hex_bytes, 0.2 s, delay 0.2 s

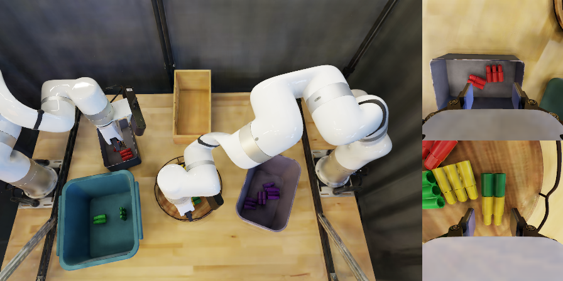R -104 949 205, 0 100 0, 44 0 -90, 50. L -335 868 418, 0 100 0, 37 0 -93, 59. Camera 991, -1 90 43, 100 1 0

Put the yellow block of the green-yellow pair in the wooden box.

8008028027FD81A7FFEBC800800800800800800532
